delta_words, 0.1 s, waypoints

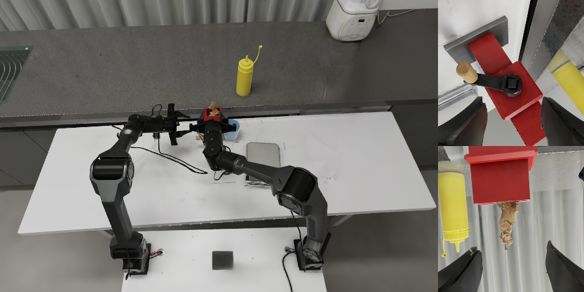R -31 744 593, -7 28 96, -100 -6 -5, 56. L -131 838 623, 72 55 41, -7 -54 84, 47. Camera 983, -1 85 53, 100 1 0

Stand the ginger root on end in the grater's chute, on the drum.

done
